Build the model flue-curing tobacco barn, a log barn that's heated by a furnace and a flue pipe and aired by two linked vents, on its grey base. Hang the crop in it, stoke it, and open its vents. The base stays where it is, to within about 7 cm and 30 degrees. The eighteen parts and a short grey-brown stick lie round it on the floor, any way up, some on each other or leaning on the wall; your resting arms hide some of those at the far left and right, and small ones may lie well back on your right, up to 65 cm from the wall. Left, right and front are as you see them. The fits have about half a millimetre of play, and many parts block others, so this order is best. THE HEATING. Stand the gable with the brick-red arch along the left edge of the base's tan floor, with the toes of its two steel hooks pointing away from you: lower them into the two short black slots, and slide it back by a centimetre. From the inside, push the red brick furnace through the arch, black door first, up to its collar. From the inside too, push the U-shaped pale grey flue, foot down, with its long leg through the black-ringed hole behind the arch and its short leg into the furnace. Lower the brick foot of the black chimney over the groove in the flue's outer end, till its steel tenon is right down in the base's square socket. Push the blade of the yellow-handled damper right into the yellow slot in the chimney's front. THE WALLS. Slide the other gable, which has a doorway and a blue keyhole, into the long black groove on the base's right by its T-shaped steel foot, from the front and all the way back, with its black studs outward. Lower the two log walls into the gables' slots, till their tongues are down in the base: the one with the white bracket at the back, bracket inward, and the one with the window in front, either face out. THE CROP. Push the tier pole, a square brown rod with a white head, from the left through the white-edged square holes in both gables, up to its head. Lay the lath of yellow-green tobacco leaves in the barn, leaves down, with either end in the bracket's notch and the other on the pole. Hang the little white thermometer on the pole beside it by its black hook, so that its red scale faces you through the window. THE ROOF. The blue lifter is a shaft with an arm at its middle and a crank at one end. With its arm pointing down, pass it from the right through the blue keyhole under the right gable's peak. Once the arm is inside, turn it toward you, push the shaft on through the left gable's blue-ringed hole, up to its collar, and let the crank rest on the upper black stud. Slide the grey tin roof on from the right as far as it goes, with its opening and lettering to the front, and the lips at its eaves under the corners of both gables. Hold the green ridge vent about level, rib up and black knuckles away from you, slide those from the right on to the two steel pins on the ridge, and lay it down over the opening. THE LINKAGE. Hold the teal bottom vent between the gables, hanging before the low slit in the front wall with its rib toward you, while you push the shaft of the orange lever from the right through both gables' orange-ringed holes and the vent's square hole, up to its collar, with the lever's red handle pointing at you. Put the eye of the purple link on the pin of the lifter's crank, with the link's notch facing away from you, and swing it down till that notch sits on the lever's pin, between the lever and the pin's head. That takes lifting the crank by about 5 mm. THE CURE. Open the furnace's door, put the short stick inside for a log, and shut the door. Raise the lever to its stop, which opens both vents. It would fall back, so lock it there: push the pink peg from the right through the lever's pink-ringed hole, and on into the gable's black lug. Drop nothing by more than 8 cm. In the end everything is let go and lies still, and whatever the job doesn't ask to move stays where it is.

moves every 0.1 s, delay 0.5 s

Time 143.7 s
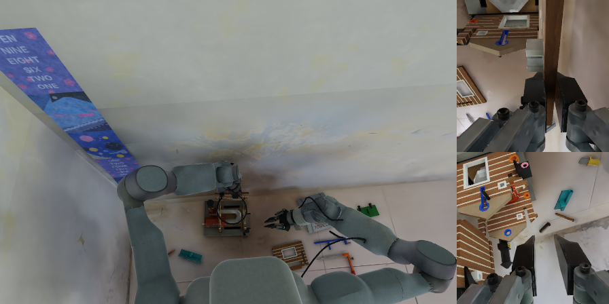C566 R535830313430571494490482402019e644731261 L510836348526597502497499600008e432703315

L498507501
L498508501e498511500
L498508500e497511500
L500504499
